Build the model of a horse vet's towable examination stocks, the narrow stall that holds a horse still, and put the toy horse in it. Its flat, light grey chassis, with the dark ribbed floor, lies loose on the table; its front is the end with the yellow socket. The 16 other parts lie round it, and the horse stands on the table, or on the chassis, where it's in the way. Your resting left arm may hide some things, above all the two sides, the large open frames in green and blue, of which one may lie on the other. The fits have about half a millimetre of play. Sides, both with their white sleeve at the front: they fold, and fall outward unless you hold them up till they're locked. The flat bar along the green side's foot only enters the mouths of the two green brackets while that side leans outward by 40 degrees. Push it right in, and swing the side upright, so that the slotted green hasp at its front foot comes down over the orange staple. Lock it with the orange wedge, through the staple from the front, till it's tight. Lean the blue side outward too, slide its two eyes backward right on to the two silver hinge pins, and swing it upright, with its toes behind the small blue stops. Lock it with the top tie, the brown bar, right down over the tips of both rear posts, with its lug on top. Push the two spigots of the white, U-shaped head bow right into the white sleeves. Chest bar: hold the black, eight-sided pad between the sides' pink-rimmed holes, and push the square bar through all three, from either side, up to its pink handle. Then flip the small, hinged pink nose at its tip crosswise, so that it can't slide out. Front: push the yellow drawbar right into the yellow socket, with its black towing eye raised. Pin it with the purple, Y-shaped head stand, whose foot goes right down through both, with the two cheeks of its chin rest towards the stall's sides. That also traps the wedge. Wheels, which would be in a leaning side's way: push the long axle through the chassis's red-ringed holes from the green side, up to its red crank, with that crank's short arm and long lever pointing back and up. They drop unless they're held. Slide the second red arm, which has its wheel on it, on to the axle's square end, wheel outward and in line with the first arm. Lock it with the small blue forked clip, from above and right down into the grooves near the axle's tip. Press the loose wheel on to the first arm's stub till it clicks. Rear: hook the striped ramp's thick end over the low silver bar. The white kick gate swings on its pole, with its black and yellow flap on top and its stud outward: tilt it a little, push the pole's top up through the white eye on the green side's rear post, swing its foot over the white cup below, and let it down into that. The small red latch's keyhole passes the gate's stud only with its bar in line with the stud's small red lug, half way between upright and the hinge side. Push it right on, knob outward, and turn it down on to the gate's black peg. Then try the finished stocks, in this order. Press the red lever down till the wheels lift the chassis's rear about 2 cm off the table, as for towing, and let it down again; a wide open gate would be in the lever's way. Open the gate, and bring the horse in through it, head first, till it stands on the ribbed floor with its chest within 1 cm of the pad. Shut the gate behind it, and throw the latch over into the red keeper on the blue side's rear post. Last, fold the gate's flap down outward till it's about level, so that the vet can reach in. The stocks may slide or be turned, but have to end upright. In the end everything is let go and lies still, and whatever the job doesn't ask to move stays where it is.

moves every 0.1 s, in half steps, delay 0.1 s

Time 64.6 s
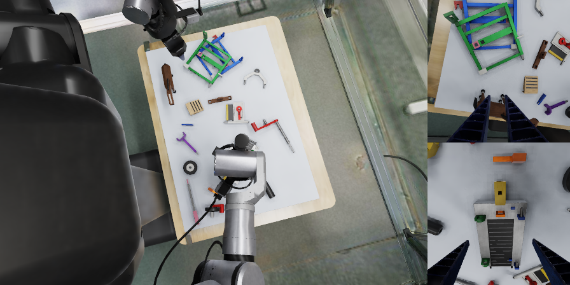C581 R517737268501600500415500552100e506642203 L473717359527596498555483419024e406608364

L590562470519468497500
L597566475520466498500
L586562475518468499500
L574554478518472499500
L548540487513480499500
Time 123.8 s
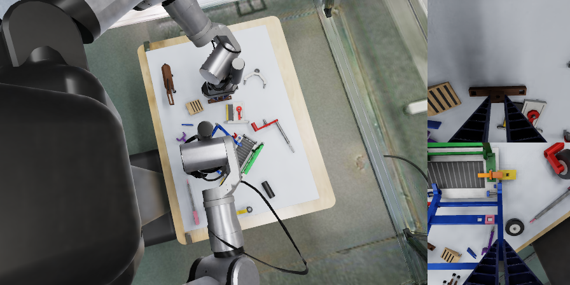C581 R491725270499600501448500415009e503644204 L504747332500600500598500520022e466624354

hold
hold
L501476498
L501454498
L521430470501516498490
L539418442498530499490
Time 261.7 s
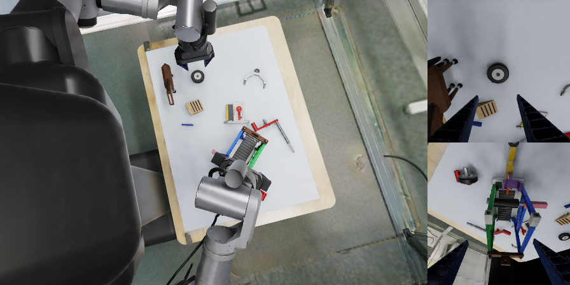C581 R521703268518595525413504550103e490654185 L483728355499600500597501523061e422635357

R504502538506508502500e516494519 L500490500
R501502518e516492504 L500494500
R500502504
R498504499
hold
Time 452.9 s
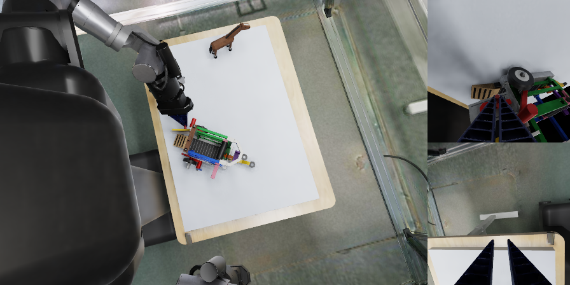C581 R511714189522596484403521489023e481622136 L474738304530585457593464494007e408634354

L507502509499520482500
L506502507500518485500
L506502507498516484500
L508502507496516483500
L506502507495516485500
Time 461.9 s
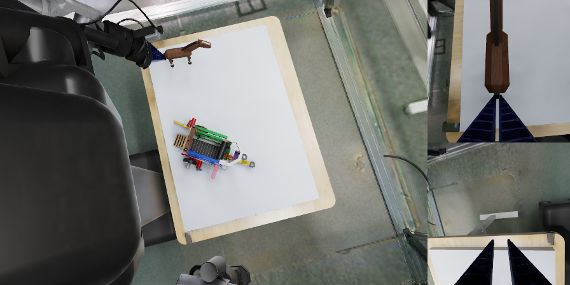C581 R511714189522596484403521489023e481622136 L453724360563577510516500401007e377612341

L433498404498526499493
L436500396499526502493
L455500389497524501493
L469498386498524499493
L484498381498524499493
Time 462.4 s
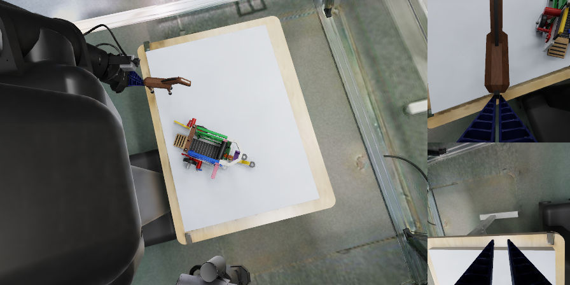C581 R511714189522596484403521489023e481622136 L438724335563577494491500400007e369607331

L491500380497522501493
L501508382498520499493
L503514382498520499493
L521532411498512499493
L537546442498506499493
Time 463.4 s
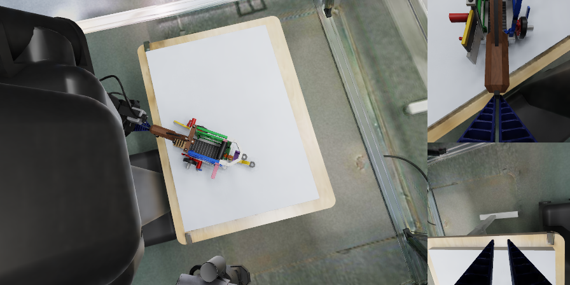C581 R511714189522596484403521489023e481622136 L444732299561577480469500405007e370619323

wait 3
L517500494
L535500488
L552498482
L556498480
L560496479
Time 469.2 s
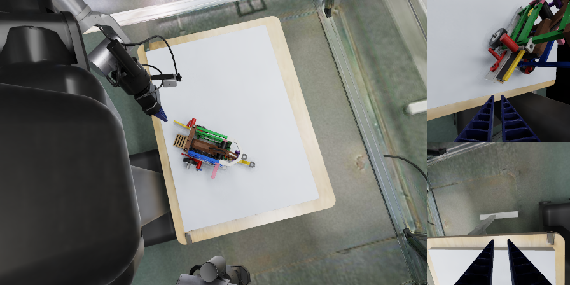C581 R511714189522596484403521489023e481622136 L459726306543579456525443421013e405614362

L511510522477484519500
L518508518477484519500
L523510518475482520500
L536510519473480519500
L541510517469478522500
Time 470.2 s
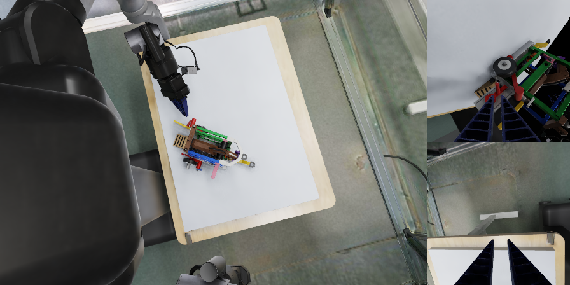C581 R511714189522596484403521489023e481622136 L475733311537568436566433467013e441621365

L500504494
L496502498
L496502498
L496502498
hold
L496502498
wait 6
L504504491500498500505
L507510483499496502505
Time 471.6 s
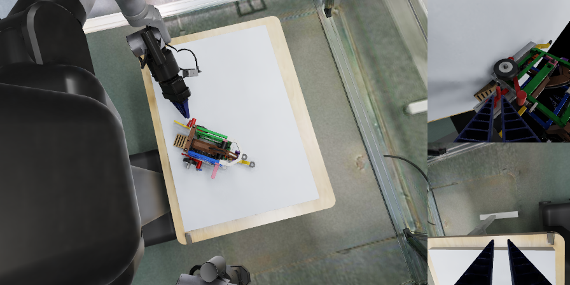C581 R511714189522596484403521489023e481622136 L476734310537568436566433467013e440623364

L510514480
L511516483
L507510492
L503504499
hold
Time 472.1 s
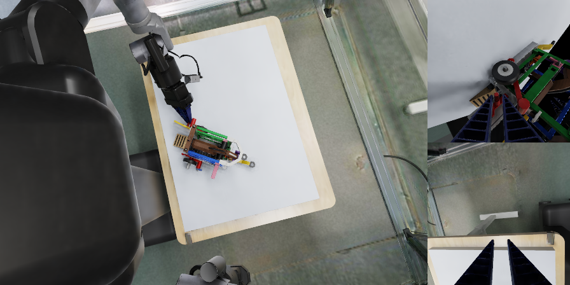C581 R511714189522596484403521489023e481622136 L477737306537567436567433468017e441626363

hold
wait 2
L502500501500500500495
L500500500500500500495
L500498500500500500495
L500498500500500500495
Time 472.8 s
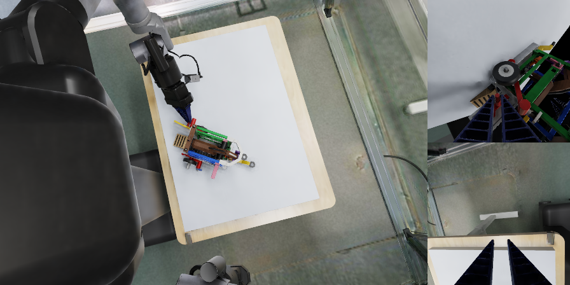C581 R511714189522596484403521489023e481622136 L477737306538568437567433469012e441626363

L500500500500500500495
L500500500500500500495
L502500501500500500495
L500500500500500500495
L500500500500500500495
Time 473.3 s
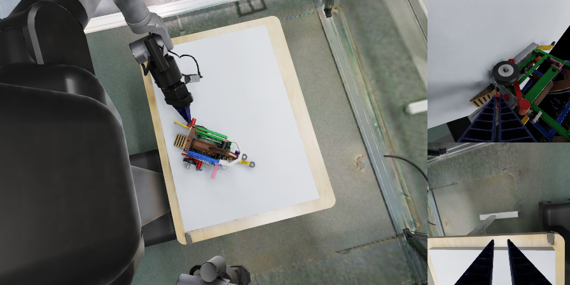C581 R511714189522596484403521489023e481622136 L477737306538568437567433469006e441626363

L500500500500500500508
hold
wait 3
L496500498505490509500
L494500500508480518500
L487498495509468530500
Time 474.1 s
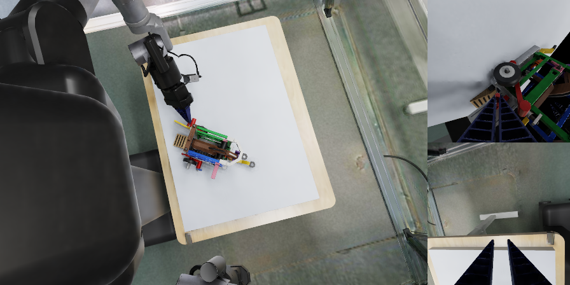C581 R511714189522596484403521489023e481622136 L477738306538571440572437471007e439625363

L484498491511460537500
L481498488508458540500
L482498486505456541500
L484498487500456541500
L486498488498456542500
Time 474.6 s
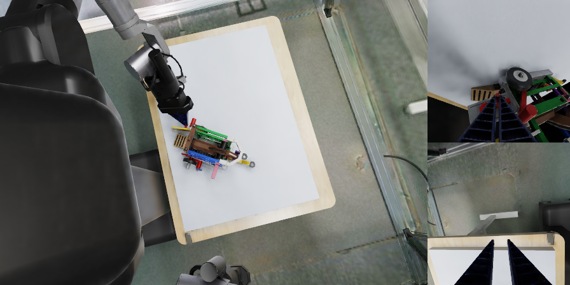C581 R511714189522596484403521489023e481622136 L474738304529586459595468499006e429623365

L488498487494458541500
L489498485492456540500
L492500484489458539500
L493500484487458538500
L495500487483458536500
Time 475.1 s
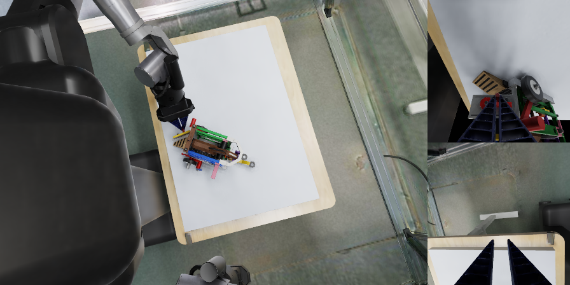C581 R511714189522596484403521489023e481622136 L470738300511591459592506539006e428627363

L498500484479458535500
L498502488478460532500
L498502488477460530500
L502502486479456524500
L502502484481452520500
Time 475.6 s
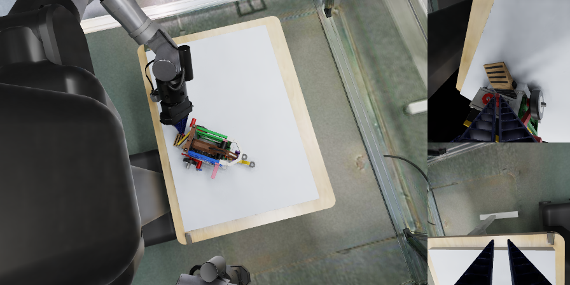C581 R511714189522596484403521489023e481622136 L470737295503583444563542565006e430629362

L502502484487448510500
L506502485497448503500e455502495
L503500488500466500500
L500498494500484500500
hold
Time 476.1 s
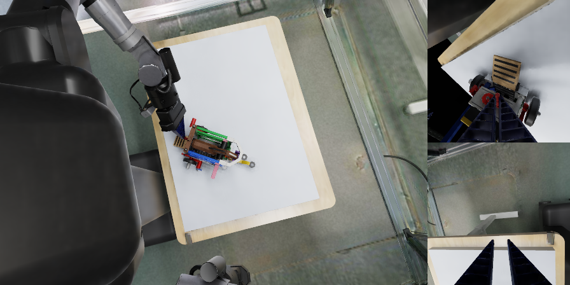C581 R511714189522596484403521489023e481622136 L471738291521579443530551581006e422631360

hold
hold
hold
L503500499502506494514
L505500498504510491507
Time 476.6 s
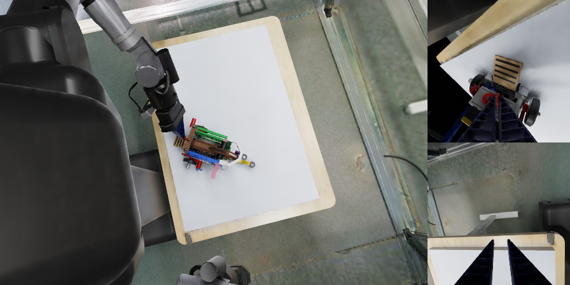C581 R511714189522596484403521489023e481622136 L471737291522579443531550581009e422631360

L509500495504512491500
L509500495504512491500
L510500496504512491500
L508500497504512491500
L508500497505512489500
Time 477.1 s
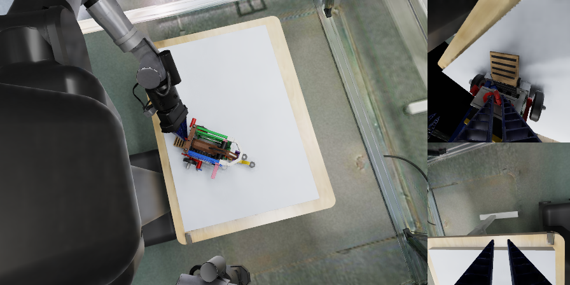C581 R511714189522596484403521489023e481622136 L473737291522579443543544579014e423631360

L508502497504512491500
L505500498502508494500
hold
hold
hold
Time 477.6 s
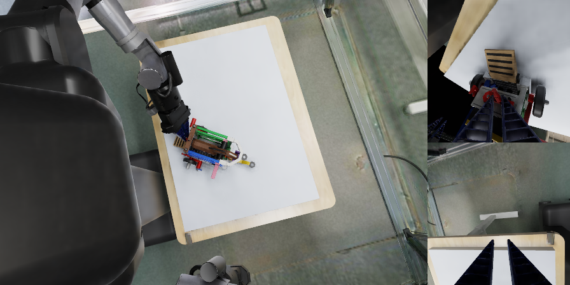C581 R511714189522596484403521489023e481622136 L474737290523579444551540576014e424632360

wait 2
L500498500
L501492498
L500488496
L500488496
L498488495
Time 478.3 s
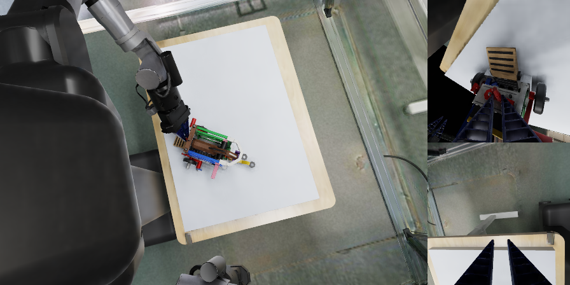C581 R511714189522596484403521489023e481622136 L474736290523580444551540577014e424631360

L496488494
L497488492
L497490492
L497490492
L498494495499500502500
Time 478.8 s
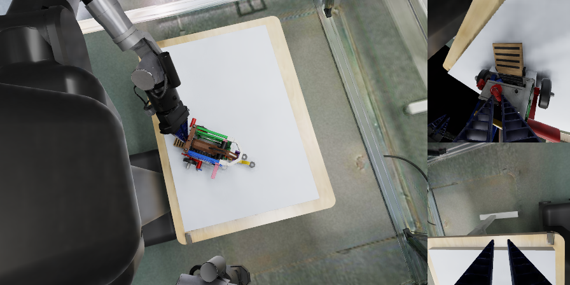C581 R511714189522596484403521489023e481622136 L473733289523579444551540576014e423630361

L498496495
L499498497501500503500
L499498497
L502498496
hold
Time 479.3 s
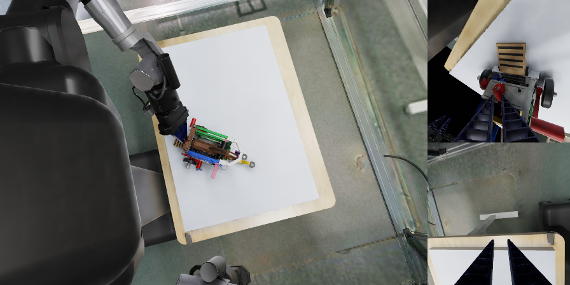C581 R511714189522596484403521489023e481622136 L473732288521580444550540576014e422630361

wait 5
L498498495504498510500
L496496490508496518500
L500492485508496518500
L495496485509496521500
L495500485510492519500
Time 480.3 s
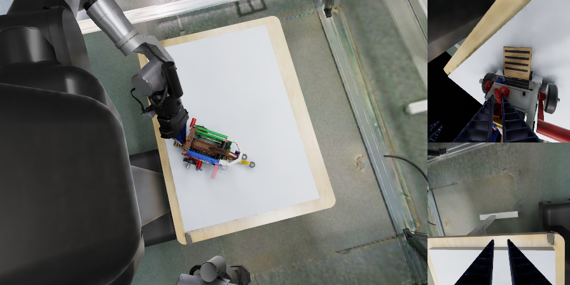C581 R511714189522596484403521489023e481622136 L471732286512585449542542580014e422633359

L498504484509488515500
L495510487506492507500
L496512490504496502500
L496514494
L496512494504498502500
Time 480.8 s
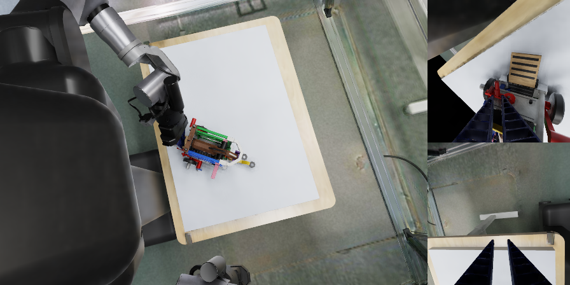C581 R511714189522596484403521489023e481622136 L470734283507589455533540585014e421638355

L495514496
L494512493503498499500
L495514496504498500500
L495508496
hold
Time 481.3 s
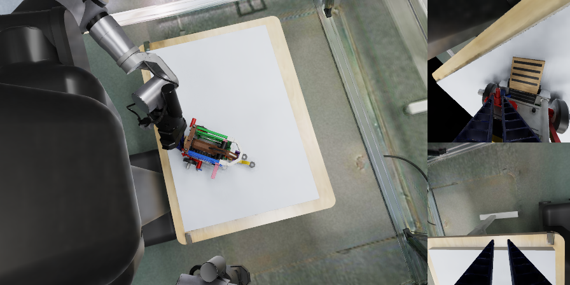C581 R511714189522596484403521489023e481622136 L470737281508590458532538587014e420640353

hold
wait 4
L497482507
L496466516
L504430512499498493500
L508404507498494488500
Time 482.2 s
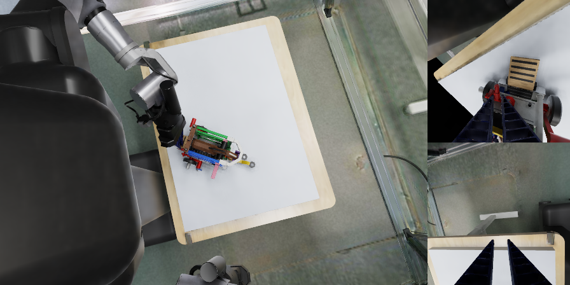C581 R511714189522596484403521489023e481622136 L469733284509591459532537587014e418638354

L517408500497490475500
L526422500496488462500
L526466493495486464500
L532504491495484465500
L523524490497490481500
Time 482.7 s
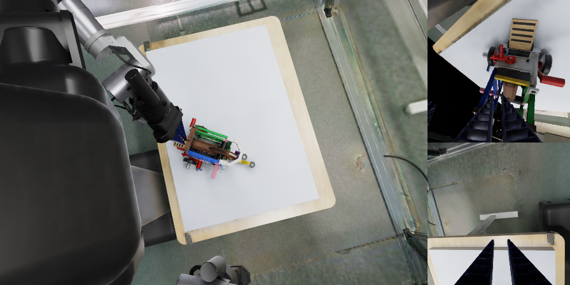C581 R511714189522596484403521489023e481622136 L476716284537583459532530590014e405630355

L510530491
L509514493
L503504497
hold
hold
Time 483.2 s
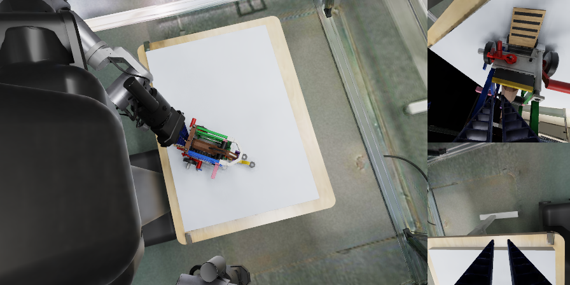C581 R511714189522596484403521489023e481622136 L478720283542581459531529591014e401634350

L500500500500500500486
L501502498498500499486
L501508498
L501514498
L501518498
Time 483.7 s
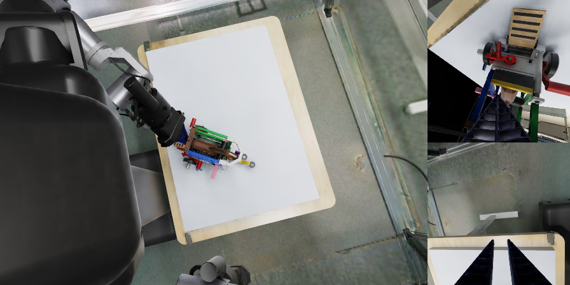C581 R511714189522596484403521489023e481622136 L479722283542581459531530590000e401634350

L501522498
L491514501
L481506505
L474502507
L473504508
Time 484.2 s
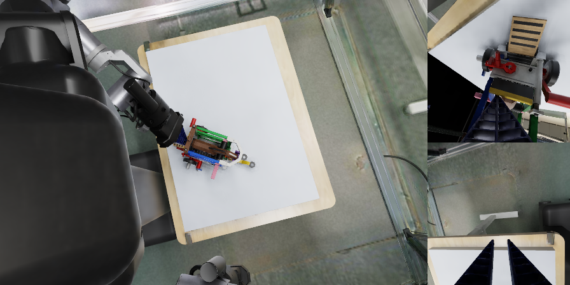C581 R511714189522596484403521489023e481622136 L476725283542581459531530590000e401635349

L477508508
L479514509
L484520508
L487524505
L493516501
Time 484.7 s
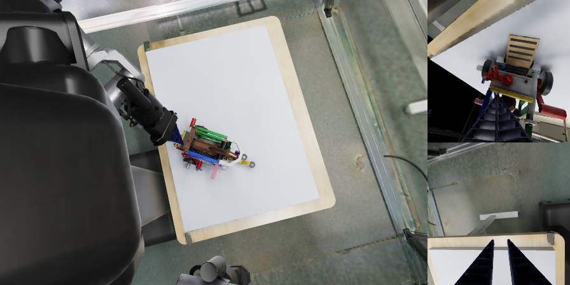C581 R511714189522596484403521489023e481622136 L471728285542581459531530590000e398633349

L497508501
L496496505
L493488506
L493478508
L495470507
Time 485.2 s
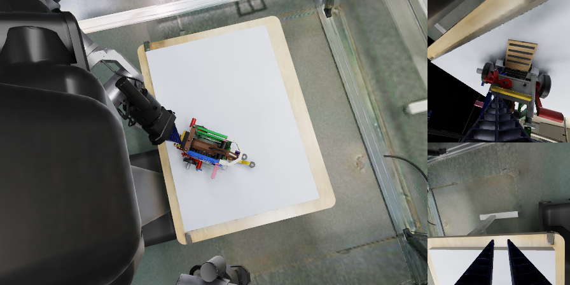C581 R511714189522596484403521489023e481622136 L470728285542581459531530590000e397632349

L496480505
L500492500
hold
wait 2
L494480510500500500540
L483464521500500500540
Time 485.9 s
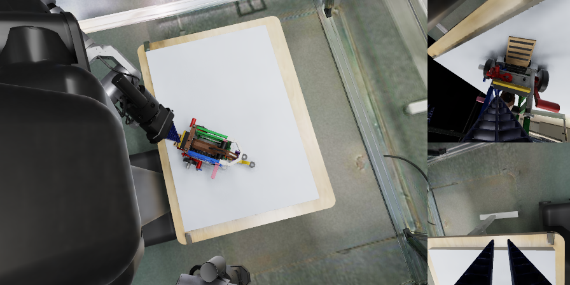C581 R511714189522596484403521489023e481622136 L469724287542581459531530590005e396628351

L481450557500500500529
L485442585500500500509
L491440602
L491442602
L491450596
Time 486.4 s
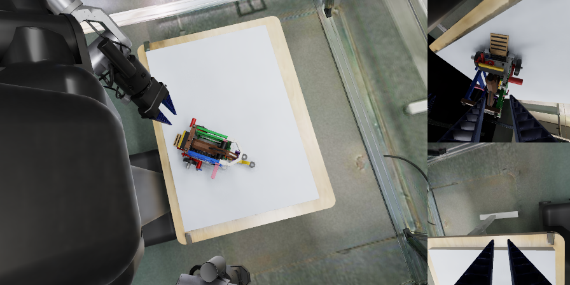C581 R511714189522596484403521489023e481622136 L465711305542581459531530590039e399606362

L491458585
L492472562
L494484541
L496492520
L500498506
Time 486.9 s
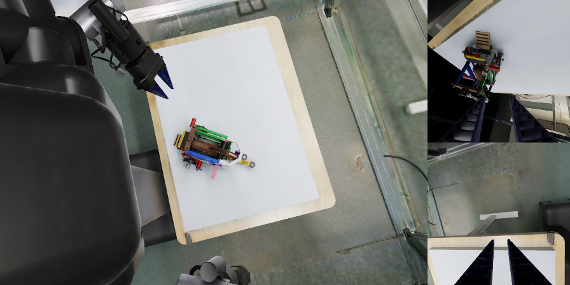C581 R511714189522596484403521489023e481622136 L464702321542581459531529590039e408587367

hold
hold
hold
hold
hold
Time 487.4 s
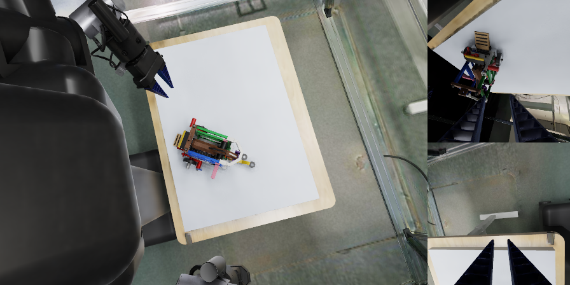C581 R511714189522596484403521489023e481622136 L464702322542581459531529590039e408586367

hold
hold
hold
hold
hold
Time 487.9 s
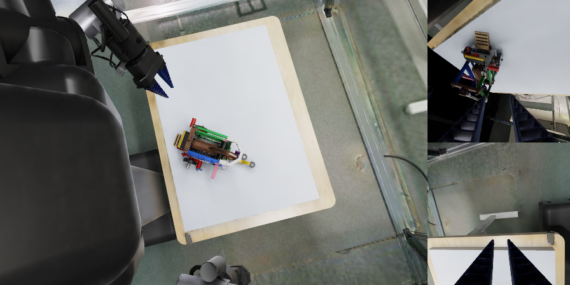C581 R511714189522596484403521489023e481622136 L464702321542581459531529590039e408586367

hold
hold
